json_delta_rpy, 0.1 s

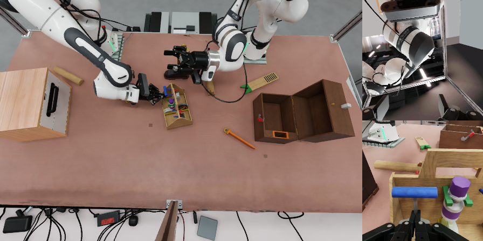R 407 -74 120, -20 81 -54, 97 25 1, 4. L 391 -36 403, 20 -95 26, 96 23 12, 78. Camera 836 32 936, -32 -1 -95, -2 100 0

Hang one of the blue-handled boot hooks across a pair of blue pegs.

{"right": {"grip": 0.00}}
